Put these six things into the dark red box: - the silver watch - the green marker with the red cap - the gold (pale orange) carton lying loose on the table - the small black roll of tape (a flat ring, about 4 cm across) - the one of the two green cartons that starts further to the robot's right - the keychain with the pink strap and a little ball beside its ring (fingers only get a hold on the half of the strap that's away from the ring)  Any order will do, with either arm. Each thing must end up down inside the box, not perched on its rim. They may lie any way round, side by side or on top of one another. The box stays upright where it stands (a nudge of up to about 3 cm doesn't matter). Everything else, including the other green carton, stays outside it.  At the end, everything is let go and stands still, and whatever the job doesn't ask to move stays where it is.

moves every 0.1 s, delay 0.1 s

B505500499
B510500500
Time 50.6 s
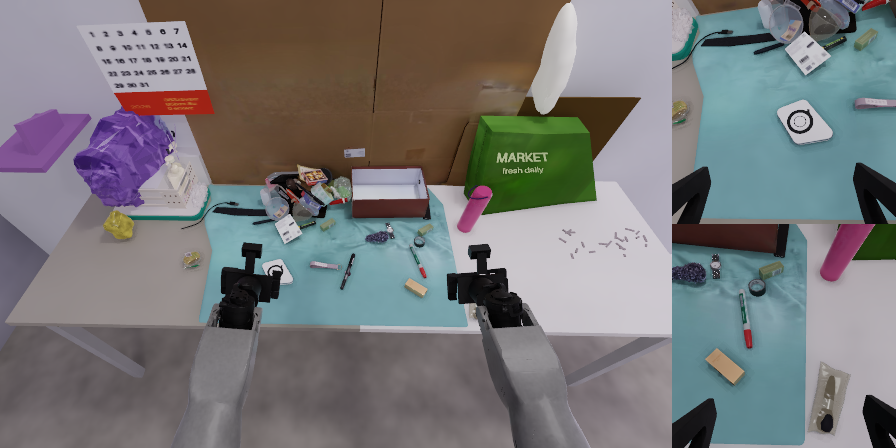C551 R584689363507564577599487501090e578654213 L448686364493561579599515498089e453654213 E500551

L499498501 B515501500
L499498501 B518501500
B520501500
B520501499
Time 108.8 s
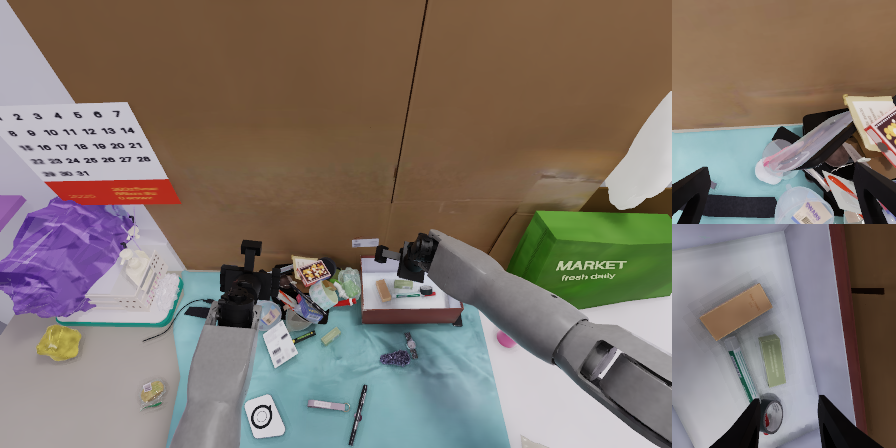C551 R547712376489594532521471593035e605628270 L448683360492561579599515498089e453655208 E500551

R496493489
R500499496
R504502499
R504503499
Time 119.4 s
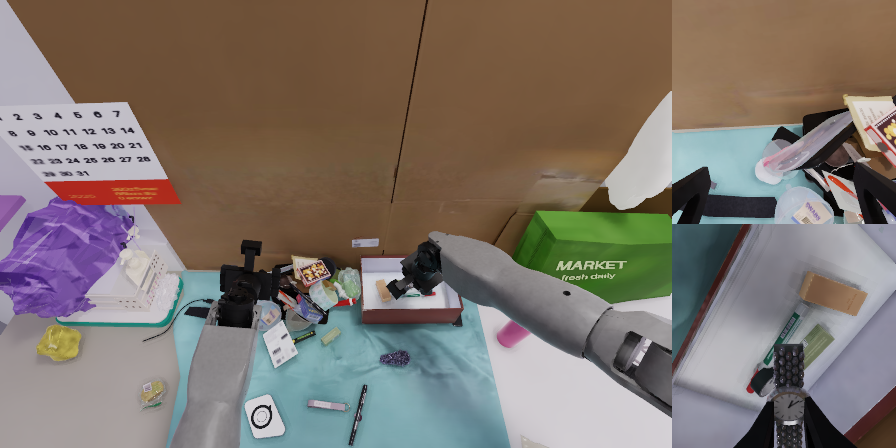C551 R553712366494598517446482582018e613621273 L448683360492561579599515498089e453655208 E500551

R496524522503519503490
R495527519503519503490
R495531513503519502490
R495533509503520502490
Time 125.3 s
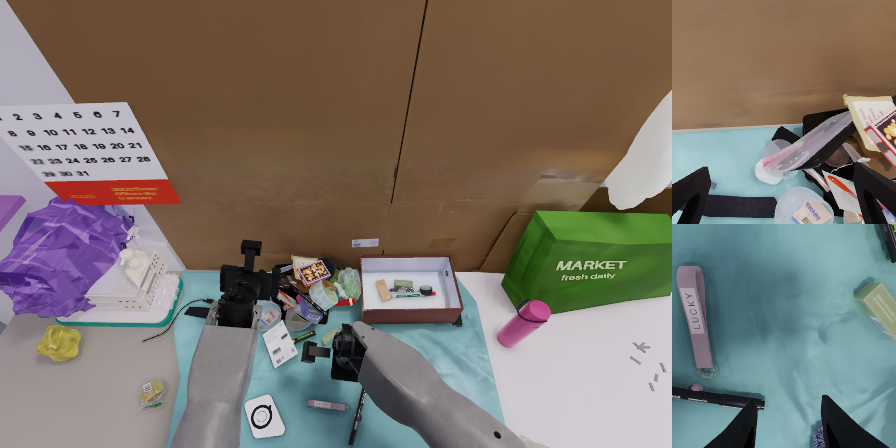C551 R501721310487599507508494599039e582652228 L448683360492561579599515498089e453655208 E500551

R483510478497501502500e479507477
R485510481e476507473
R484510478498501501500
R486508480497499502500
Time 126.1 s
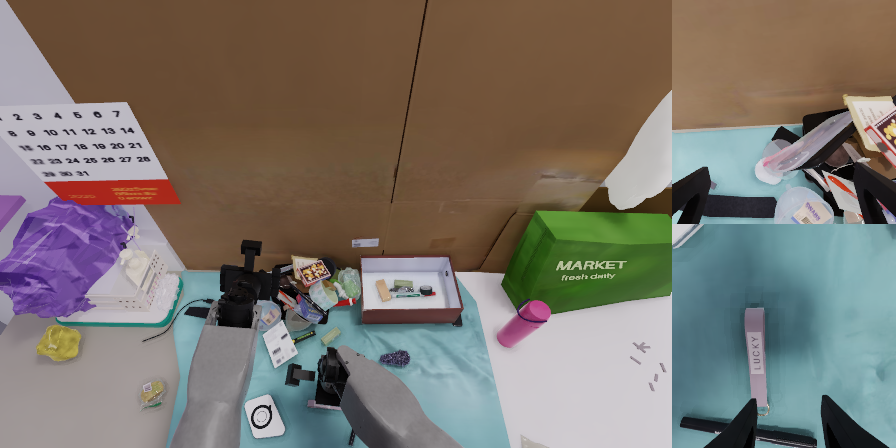C551 R493726298484599504509497600039e570655215 L448683360492561579599515498089e453655208 E500551

R493504491e488501489
R495504495499501501500e489501490
R495503495e499501498 Le500501500
R496503494
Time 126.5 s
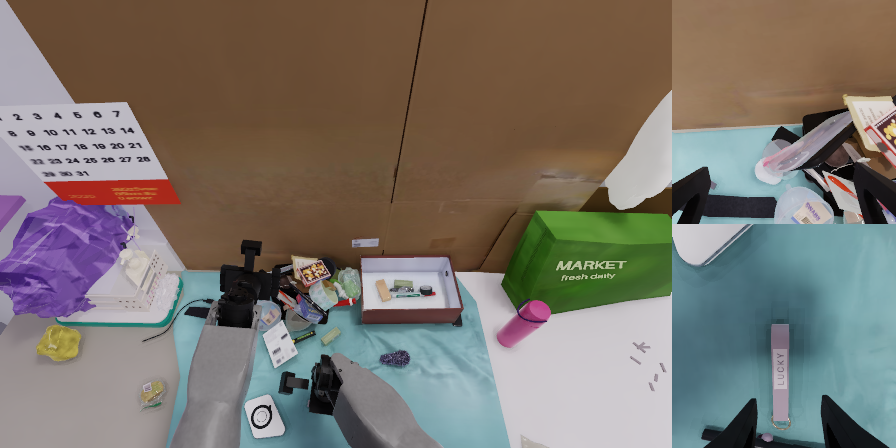C551 R489727294483598501509500600039e566655211 L448683360492561579599515498089e453655208 E500551

R500504498
R500503500
R501502500
R501502501
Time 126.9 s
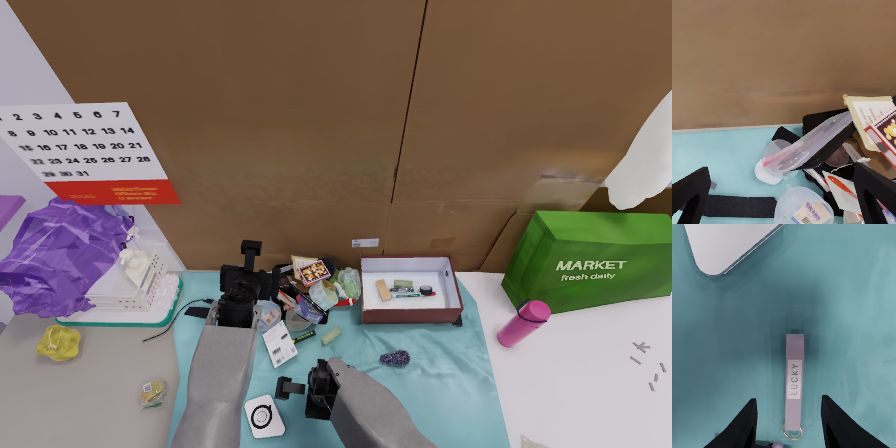C551 R488727292482598501508501600039e566655212 L448683360492561579599515498089e453655208 E500551

R501501501
hold
R501502501
R500502501
R500501501
R501501501
R501501502
R501501501
R500501501
hold
R501510504497500500500
R502519508494500500500
R500527508493501500500
R496526508494501501500e476499510
R493521502496500501500e478499503
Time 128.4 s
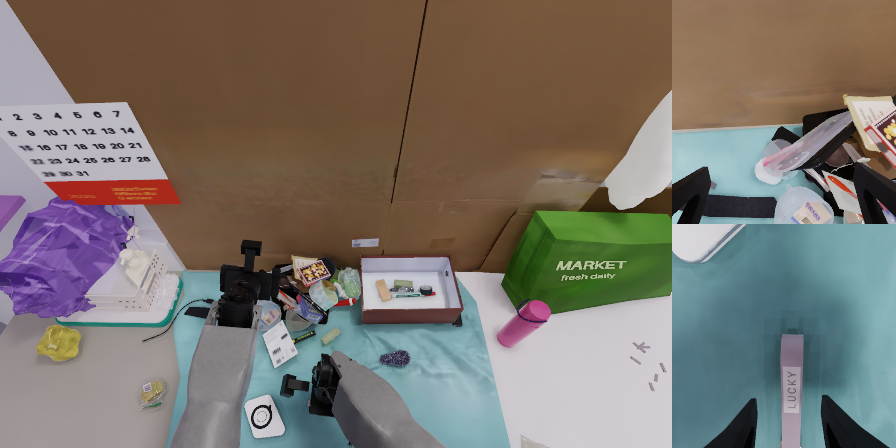C551 R489736294483598493509509599039e563655215 L448683360492561579599515498089e453655208 E500551

R492511498e493500504 Le500501500
R494510496
R499510500
R502510504
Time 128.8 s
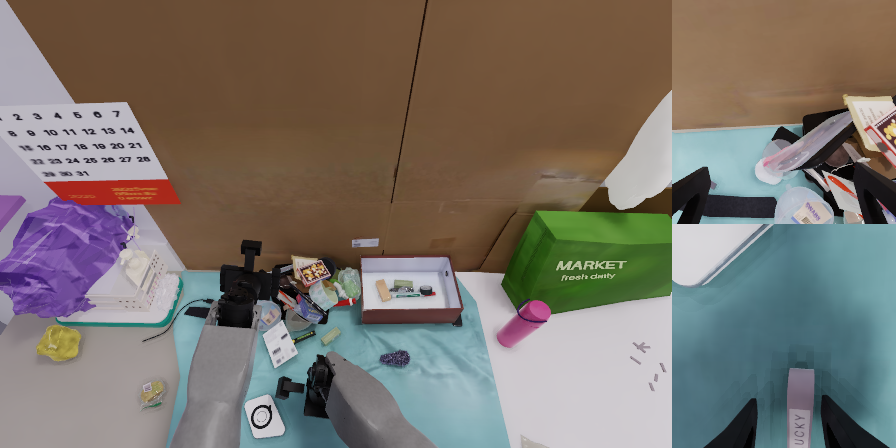C551 R486741292481598489508512599039e559654217 L448683360492561579599515498089e453655208 E500551

R500505504501501500462
R500502502501500500462
R498500501501500500477
R499501499500500500494
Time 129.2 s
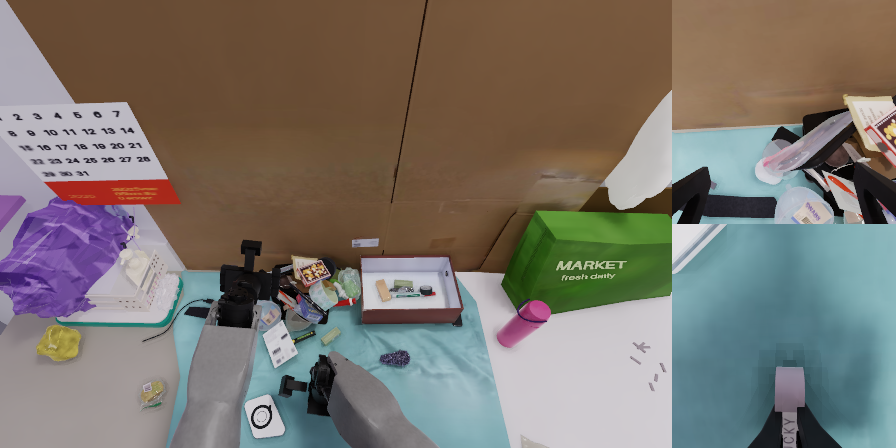C551 R487741295482598492509510599010e558654217 L448683360492561579599515498089e453655208 E500551

R501507497500500500489
R500504495499500500488
R500503496499500500488
R501504496499500500488
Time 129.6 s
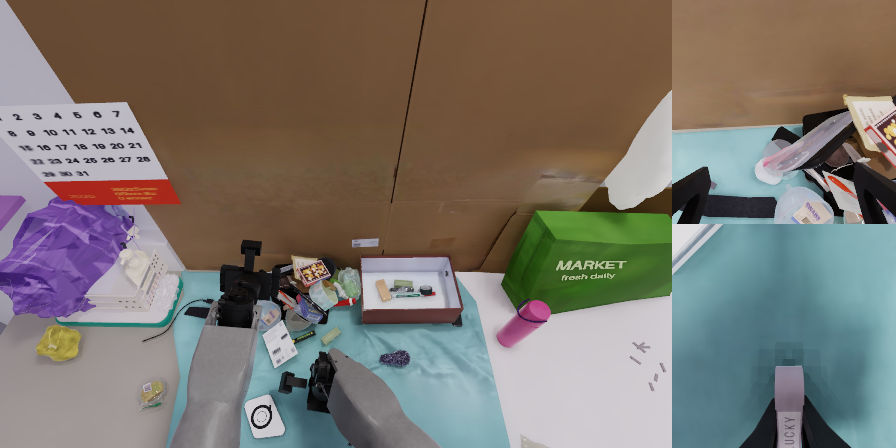C551 R487741296482598493509509599014e558654217 L448683360492561579599515498089e453655208 E500551

R501495497
R501486497
R504476503500501501490
R507469512502502501490
R509473515502503501490e505502496
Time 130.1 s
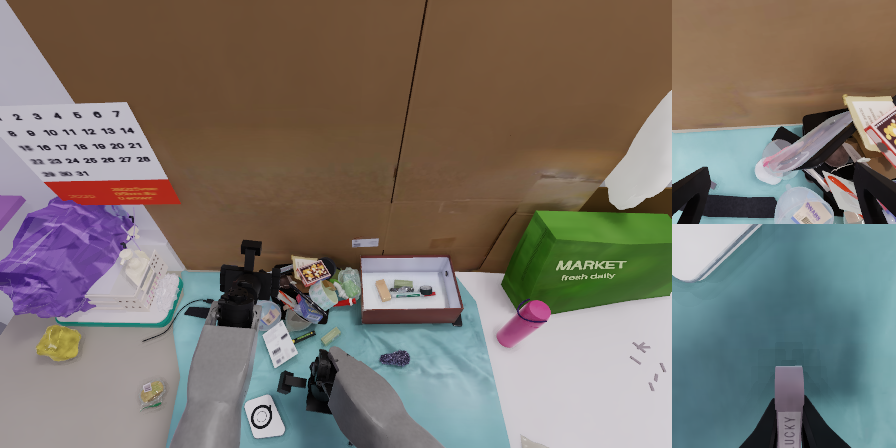C551 R487735294480598490510512599014e561654217 L448683360492561579599515498089e453655208 E500551

R511480515502502500490e500502497
R505491509
R499498500
R497501497
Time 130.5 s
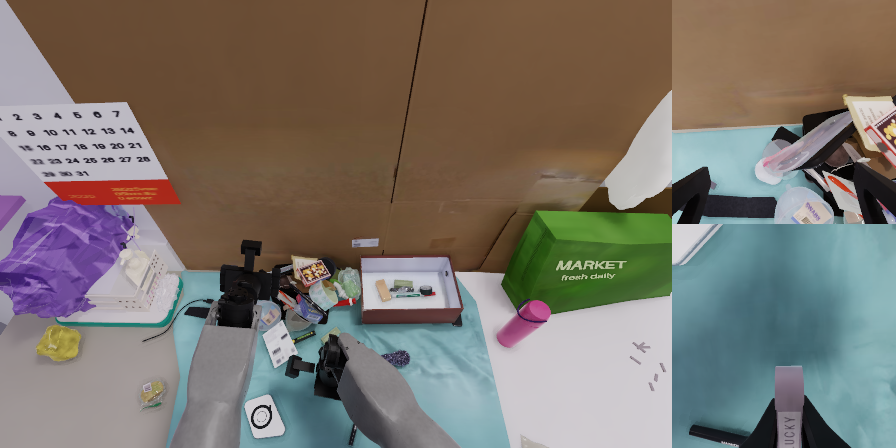C551 R492728300481598494513509599014e562654216 L448683360492561579599515498089e453655208 E500551

R498501498
hold
hold
R505492510500501501490
R511483520501502502490
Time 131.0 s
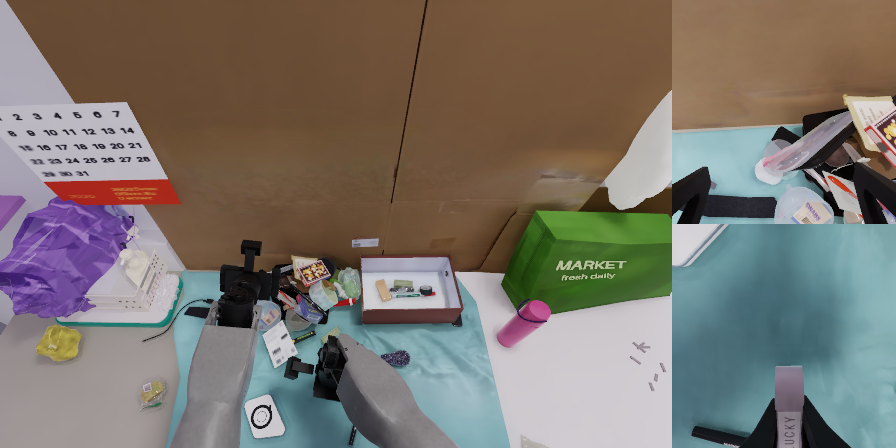C551 R491728299481598493512510599014e562654217 L448683360492561579599515498089e453655208 E500551

R516481530502502502490
R522483537503503501490
R523485536503503501490e501500514
R513491521e496500505
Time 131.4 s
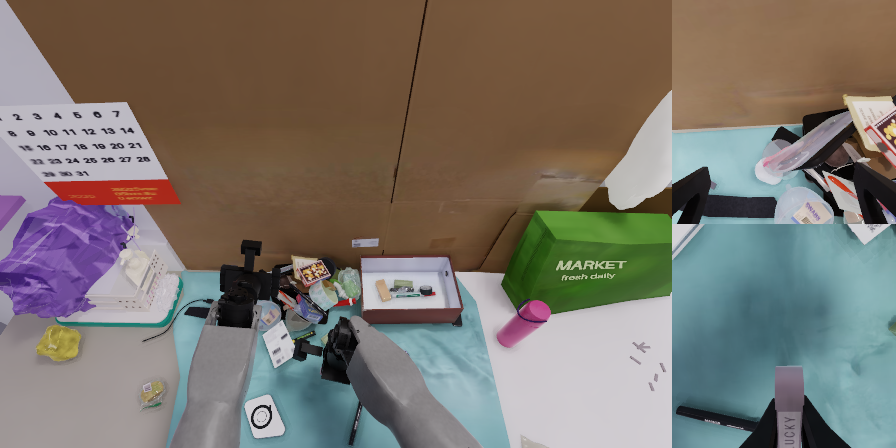C551 R497721309478597495515509599014e564654221 L448683360492561579599515498089e453655208 E500551

R510493521
R510492523501501502490
R516489532502502502490
R515492527
